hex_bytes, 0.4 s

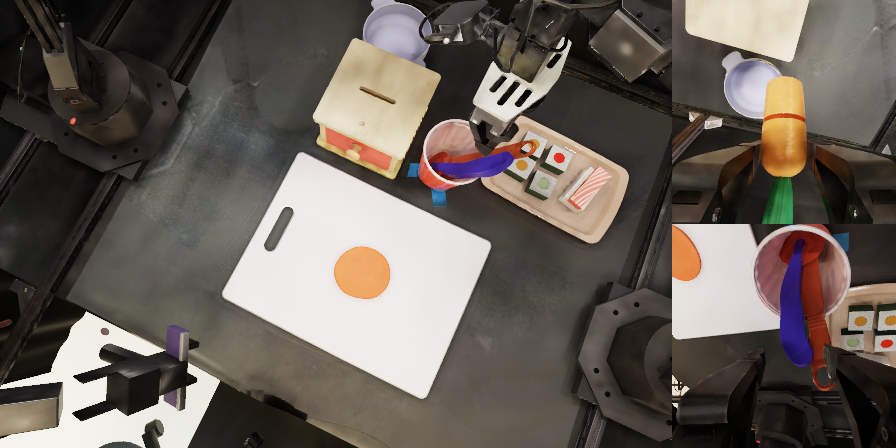R 204 516 218, -4 96 -27, 63 23 74, 45. L 50 467 464, 2 100 9, -98 0 18, 36. Camera 707, 0 98 19, 100 0 0

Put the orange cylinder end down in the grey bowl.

7B07D07C66BB7956473DC79A6EEA25803A2B773FFF
